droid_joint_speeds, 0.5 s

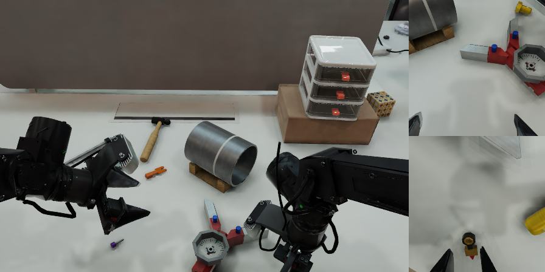R joints 26 103 69 -55 0 -29, 287 -164 29, 1 1 -100, 80 -60 0, 23. L joints -10 90 60 -21 41 42, 358 125 131, 32 -73 -60, -91 -41 0, 75. Camera -43 1 606, 77 0 -63, 0 -100 0

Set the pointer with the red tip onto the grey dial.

[0.00, 0.03, -0.05, 0.09, 0.00, 0.00, 0.72, 0.00, 0.00, 0.00, 0.00, 0.00, 0.00, 0.14]
